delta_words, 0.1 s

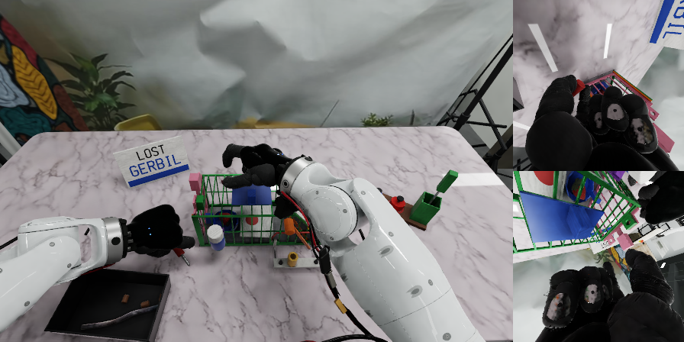R -54 404 372, -89 45 -4, 6 4 -100, 37, tips -6 -124 198, -9 -176 195, 4 -124 128, 12 -119 122, 28 -129 114. L -183 561 292, 4 100 9, 74 -9 66, 14, tips -20 143 182, -24 167 181, -11 135 117, 3 131 110, 8 131 91. Camera 615, 1 73 69, 100 -1 0

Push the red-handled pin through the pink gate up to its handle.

R right 65 down 3 near 1 tipaway 2 ccw 1 tipright 11 open 3t501499500i500501500 L left 6 up 19 away 3 tipaway 7 ccw 7 tipright 6 close 14t500500500
